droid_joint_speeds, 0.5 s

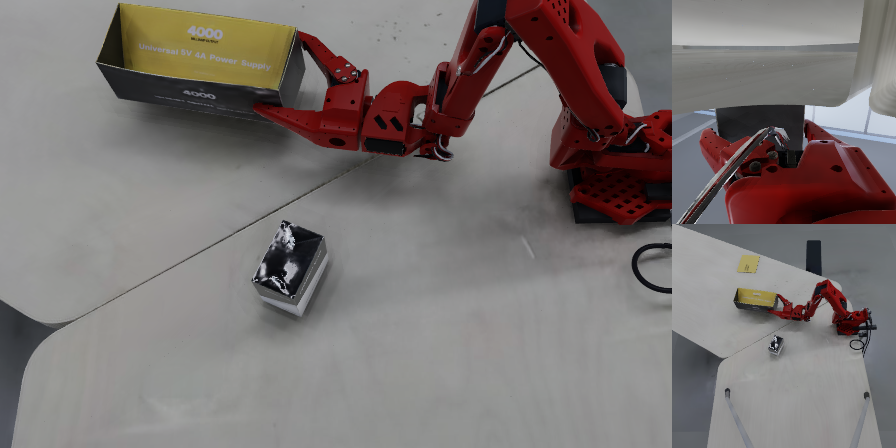R joints 10 39 42 -80 -88, 296 -63 60, 98 -18 -2, 18 98 -1, 73. Camera 212 262 527, 5 -38 -92, -100 0 -5

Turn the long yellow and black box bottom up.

[0.00, 0.08, -0.03, -0.05, 0.76, 0.46]
